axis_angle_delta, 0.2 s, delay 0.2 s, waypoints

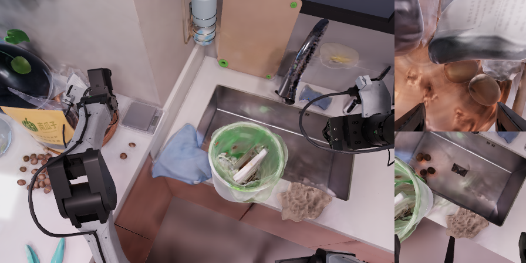R 283 -295 315, 45 -1 -89, 2 -100 2, 98. L 555 364 96, 47 47 -75, 87 -42 28, 58. Camera 54 56 842, 45 -3 -89, -10 -99 -2

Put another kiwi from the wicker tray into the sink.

right position: 0.0 0.0 0.0; gripper: 9.8
left position: 1.4 1.3 -2.2; rotation: -0.64 -0.22 -0.74 0.5; gripper: 5.9
